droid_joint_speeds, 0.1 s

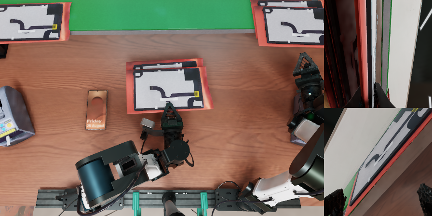R joints -34 101 39 60 -34 51, 425 -437 221, 100 -3 -2, -3 -63 -77, 75. L joints -66 108 32 71 -68 -95, 293 1 154, 100 7 -4, 4 -2 100, 7. Camera 24 29 910, 33 0 -94, 1 -100 0

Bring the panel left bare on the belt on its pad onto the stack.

[0.08, 0.18, 0.14, -0.01, 0.05, 0.76, 0.22, 0.00, 0.05, -0.07, 0.17, 0.04, -0.02, 1.00]
